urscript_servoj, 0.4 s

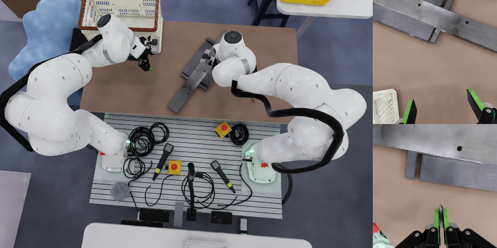R joints 18 -8 19 -141 2 131 -34, 368 -137 82, 0 0 -100, 95 -30 0, 8. L joints -30 -21 14 -150 -26 135 90, 402 221 138, 3 -42 -91, -100 -7 1, 88. Camera -184 13 1182, 25 1 -97, 7 -100 1
servoj([0.3134, -0.1416, 0.3285, -2.4599, 0.0419, 2.2930, -0.6003]) # right
rq_move(231) # right
servoj([-0.5193, -0.3721, 0.2420, -2.6132, -0.4598, 2.3545, 1.5662]) # left
rq_move(0) # left

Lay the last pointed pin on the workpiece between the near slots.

servoj([0.3940, 0.1537, 0.4153, -2.1831, -0.0891, 2.2819, -0.1682]) # right
rq_move(255) # right
